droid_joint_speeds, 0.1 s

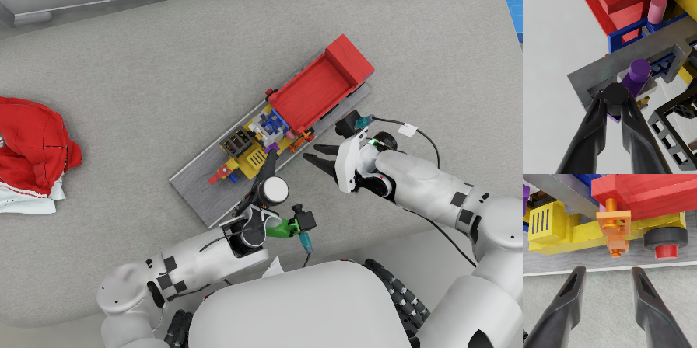R joints -55 -55 82 -3 96 -3 9, 302 -114 102, 48 61 -62, 42 -79 -45, 26. L joints -53 19 -81 -6 38 -22 48, 299 -39 142, 80 -45 -39, -20 40 -89, 10. Camera 204 9 1023, 9 -3 -100, -22 -97 1

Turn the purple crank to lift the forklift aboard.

[-0.03, 0.02, 0.03, 0.01, 0.01, -0.01, -0.01, 0.33, 0.00, 0.00, 0.00, 0.00, 0.00, 0.00, 0.00, 1.00]
